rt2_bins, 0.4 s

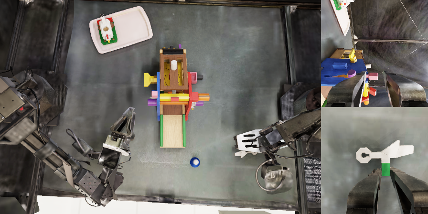R -125 -242 45, -5 12 -99, -12 99 12, 10. L -75 118 193, 98 -22 -1, 1 2 100, 30. Camera -225 26 863, 25 2 -97, 5 -100 0

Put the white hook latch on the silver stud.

0 124 141 134 149 111 155 255 141 146 159 119 135 134 1
